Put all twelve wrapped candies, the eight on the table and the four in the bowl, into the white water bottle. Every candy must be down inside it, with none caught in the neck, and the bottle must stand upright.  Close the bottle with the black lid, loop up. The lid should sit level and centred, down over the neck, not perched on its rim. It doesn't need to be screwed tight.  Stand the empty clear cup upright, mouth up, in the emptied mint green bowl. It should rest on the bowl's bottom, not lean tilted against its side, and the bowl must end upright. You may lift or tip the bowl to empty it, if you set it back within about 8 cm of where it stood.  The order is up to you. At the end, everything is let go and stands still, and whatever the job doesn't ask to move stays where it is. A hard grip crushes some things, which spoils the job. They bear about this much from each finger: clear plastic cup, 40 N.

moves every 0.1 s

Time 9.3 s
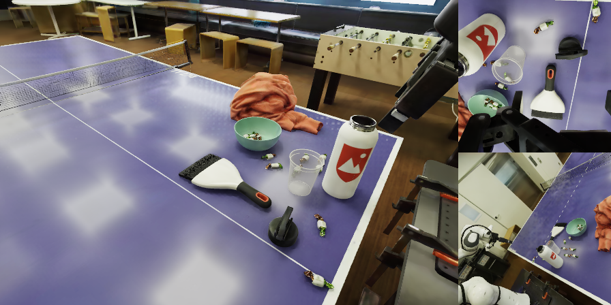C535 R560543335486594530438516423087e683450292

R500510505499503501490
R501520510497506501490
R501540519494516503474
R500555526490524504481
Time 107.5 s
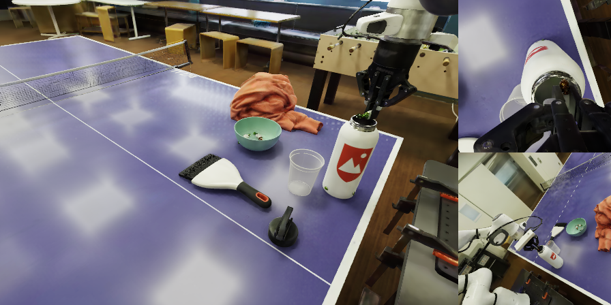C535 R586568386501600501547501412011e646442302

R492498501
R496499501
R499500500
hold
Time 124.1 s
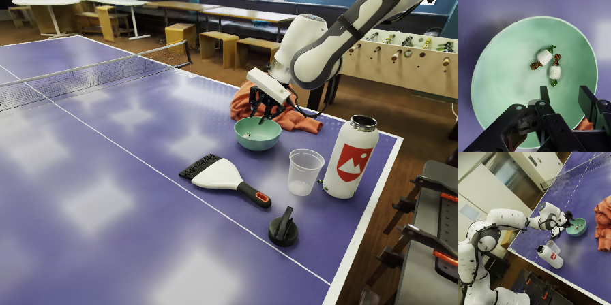C535 R525604446468593516427465558038e618477378

R501505505
R502505503
R502506501
R501505500
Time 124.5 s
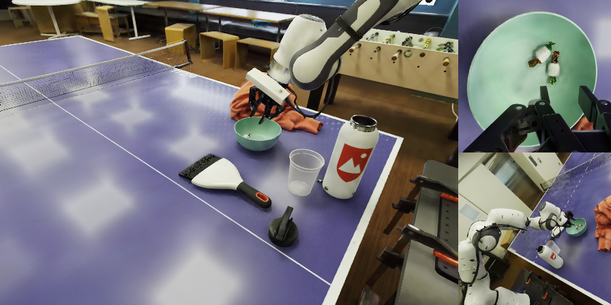C535 R525604447469594518427465558038e617477378

R501504500
R501502500
hold
hold
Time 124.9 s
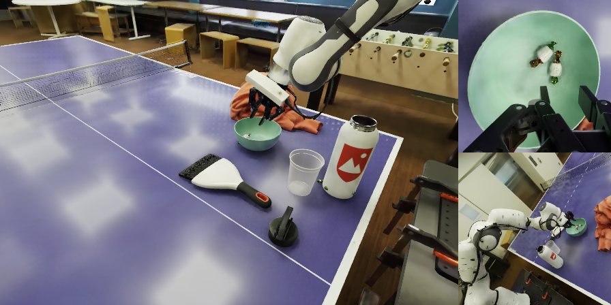C535 R525605447470594518427465558038e616478378

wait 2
R496512501501501502500
R492525503502501504500
R486537506503502505500
R482546509503502506500
R482543510503501505500
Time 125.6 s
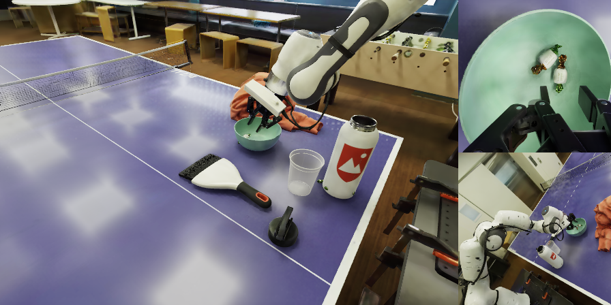C535 R523614448467592520429462559038e613484380

R483536510502501503500
R485527511
R486520511
R488512509501501502495
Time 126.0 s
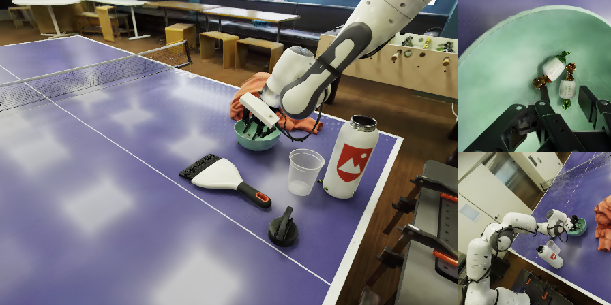C535 R520623450466592521429461558037e609493382

R492506506501501502495
R495503504
R497500503
R498499502
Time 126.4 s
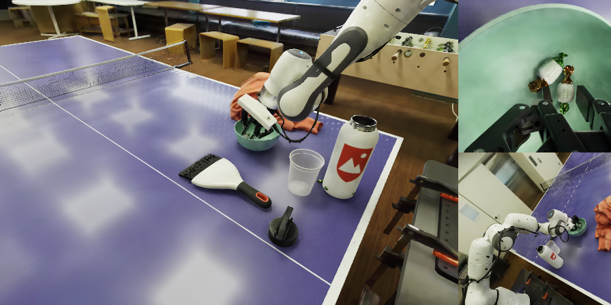C535 R519625451466592521429460559033e608495382

R498499502
hold
hold
hold
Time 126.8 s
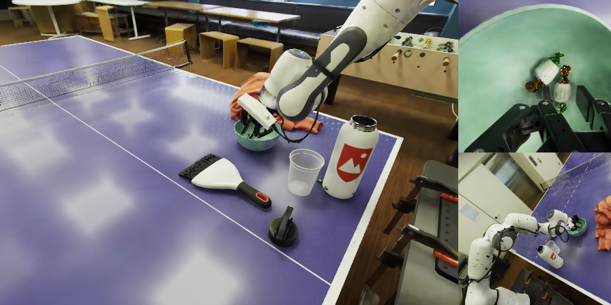C535 R518624451465591522430459559033e608495382

hold
R501501500500499500467
R501500500500499500467
R500500500500499500470
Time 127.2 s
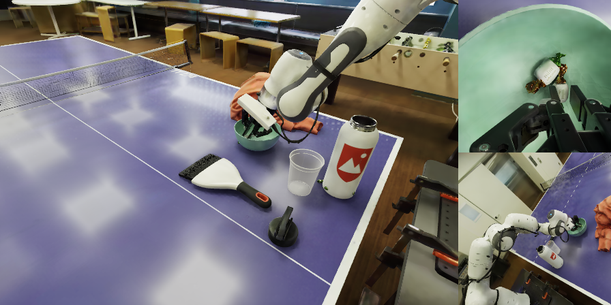C535 R518625451465591522430459559018e608495382

R500500500500499500480
R500500500500499500483
R500500500500499500483
R500500500500499500483
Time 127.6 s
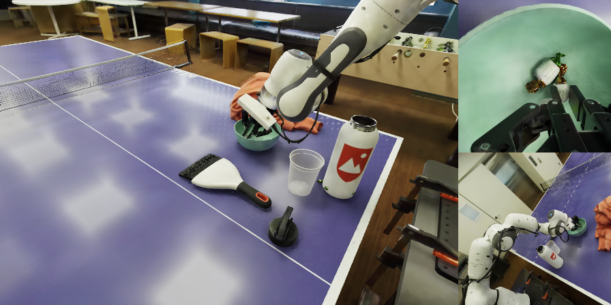C535 R518625451465591522430459559017e608495382

hold
hold
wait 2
R505488496
R510476493
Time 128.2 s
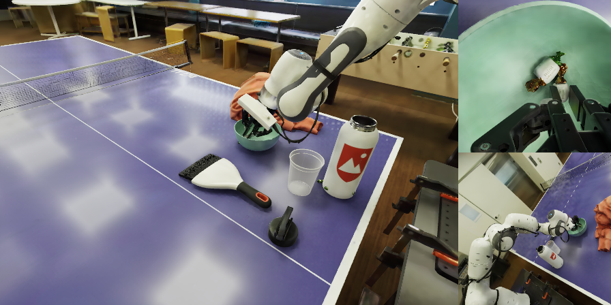C535 R518624452465591522430459558017e609494382

R521454484499500499490
R533434473498500498490
R546419459496500494490
R557412448494500491490
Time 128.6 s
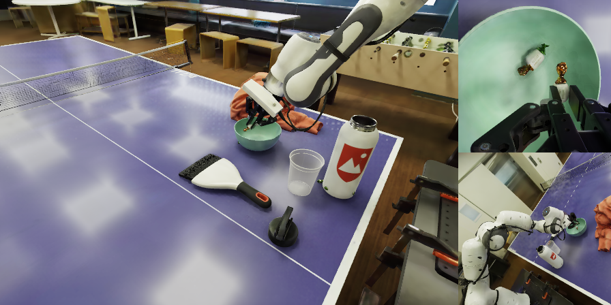C535 R521613451464590522431458558017e612485380

R567414436492500488490
R573418429492499486490
R578425424491499484490
R581432422491500484490
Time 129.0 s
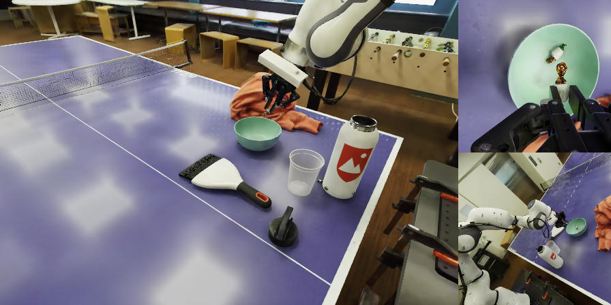C535 R536587435474595514426471561017e625460364

R583438421492500484490
R584442421493500484490
R585448420493500485490
R586452420494501485490
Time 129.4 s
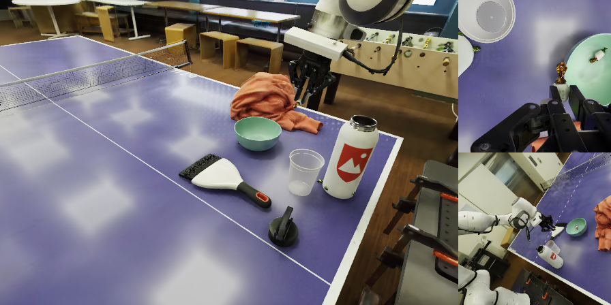C535 R554571415487599505422487562017e636446343

R586460421495501487490
R586467423496501488490
R578484432498502491490
R569500441500502493490
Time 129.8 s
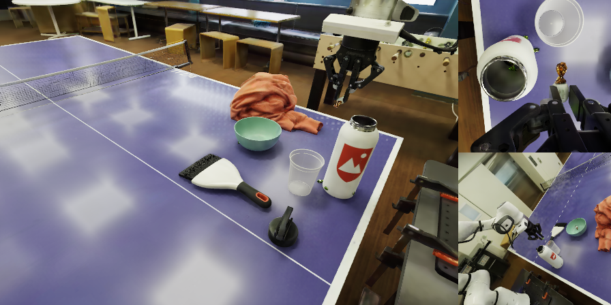C535 R573563396497600499422498562017e647440321

R551514457501502496490
R536522471501501497490
R523517484
R514511492
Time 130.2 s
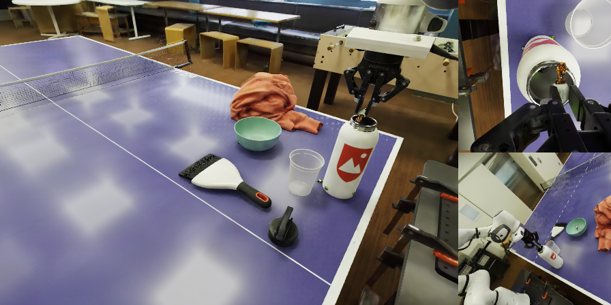C535 R582567387500600499422501562017e651440312

R509505495
R507502496
R506501497
R506501497
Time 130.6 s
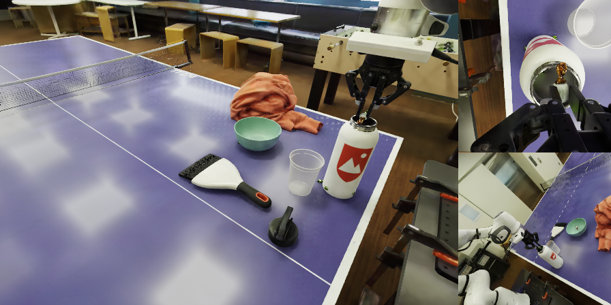C535 R583568387500600499422501562017e651440312

R505500497
R504499498
R502498499
hold
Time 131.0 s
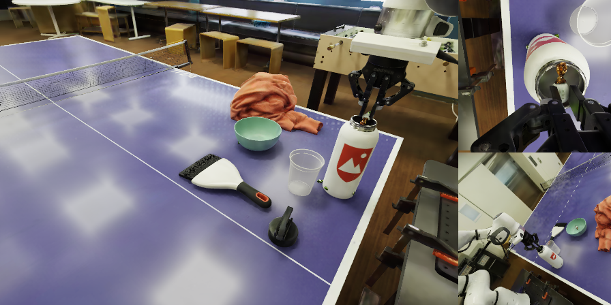C535 R584568386500600500422500562017e652440310

hold
hold
hold
hold
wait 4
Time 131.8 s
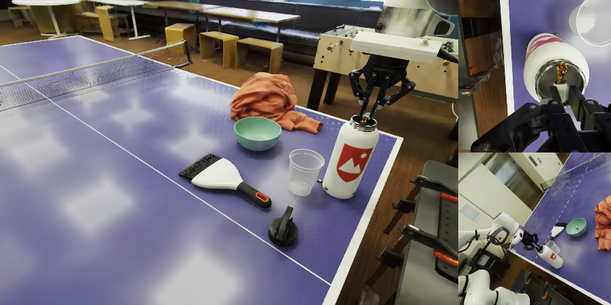C535 R584568386500600501422500562017e652440310

R499501500499501500525
R499501500499501500525
R499501500499500500525
R499501500500500500516
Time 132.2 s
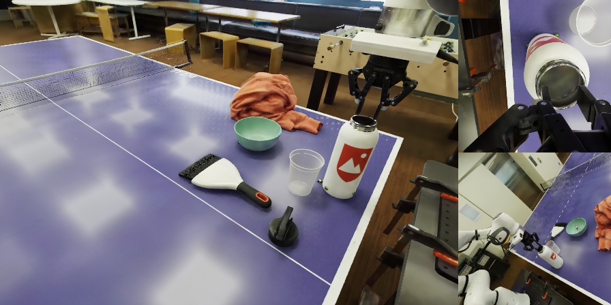C535 R584568386500600500422500563038e652440310

R499501500500500500506
hold
hold
hold
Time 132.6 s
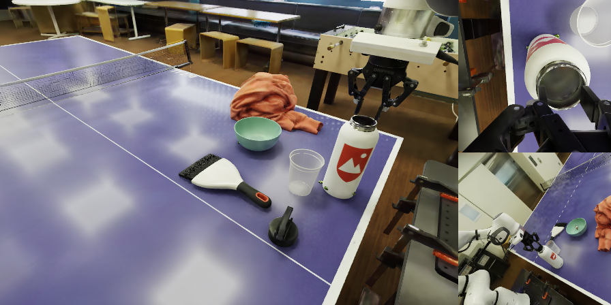C535 R584568386500600500422500563041e652440310

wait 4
R494491507500499500500
R488483512
R474485527500487501500
R463492539499476501500
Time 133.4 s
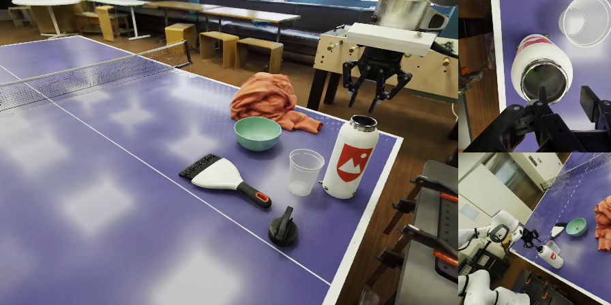C535 R579564390497600502420497560041e650440313

R458504546499464501500
R456514551498457502500
R459522553499454502500
R462525553500452503500
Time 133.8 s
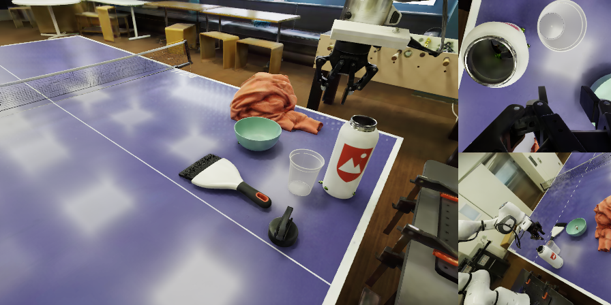C535 R567565399494600501405494530041e644441326

R465525551501452503500
R467524548502451503500
R469523546504451504500
R470522545505451504500
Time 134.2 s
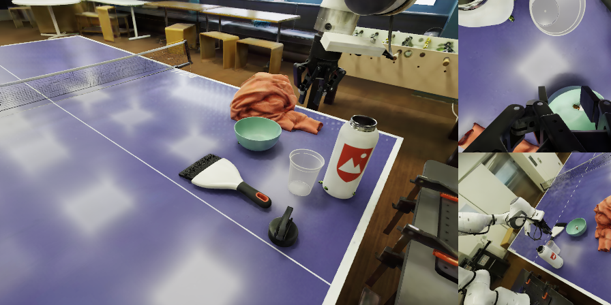C535 R555572412489599498403489479041e636446344

R471523543506451505500
R471524542506451505500
R470525542507451505500
R470526542507452505500
